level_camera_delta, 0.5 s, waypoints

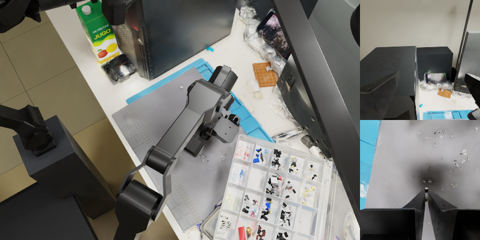R 70 880 376, 6 99 12, -56 13 -82, 2. L -94 494 543, 84 19 51, 51 3 -86, 86. Camera 948, 0 91 42, 100 0 0

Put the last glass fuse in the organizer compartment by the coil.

R526429328488474502498 L500500500500500500500
